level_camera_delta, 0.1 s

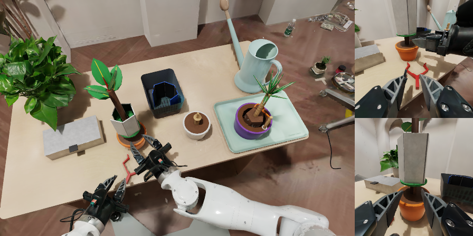R -136 719 308, -66 9 74, 75 0 67, 41. L -199 753 180, 27 45 85, 95 -1 -30, 28. Camera 817, 0 87 49, 100 0 0

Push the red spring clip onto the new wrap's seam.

R499501498500500500501 L503510493502500500505
